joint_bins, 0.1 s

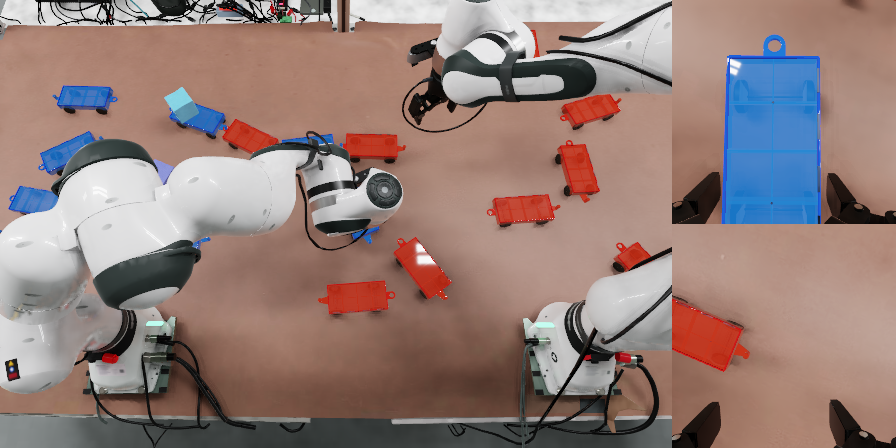R joints -6 21 38 -113 -15 128 17, 514 -218 175, -1 0 -100, 39 -92 0, 89. L joints -76 37 9 -109 12 145 -102, 285 -35 27, 20 7 -98, 39 -92 1, 89. Camera -93 17 1041, 34 1 -94, 0 -100 -1

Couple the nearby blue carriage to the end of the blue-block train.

128 128 128 128 128 128 128 255 129 128 127 129 127 125 130 255
